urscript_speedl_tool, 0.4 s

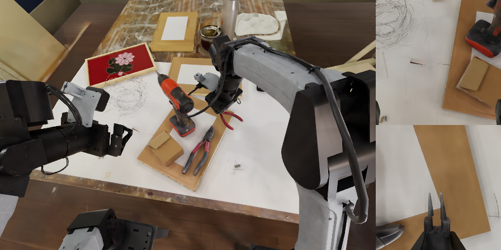R 70 488 356, -11 99 12, 72 0 69, 18. L -217 361 218, 19 75 63, 96 -1 -29, 98. Camera 568, -6 85 52, 100 7 0

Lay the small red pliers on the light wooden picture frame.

speedl(in_tool([0.073, 0.019, 0.019, 0.05, 0.01, -0.35]), a=5) # right
rq_move(255) # right
speedl(in_tool([0.000, 0.000, 0.000, 0.00, 0.00, 0.00]), a=5) # left
rq_move(0) # left
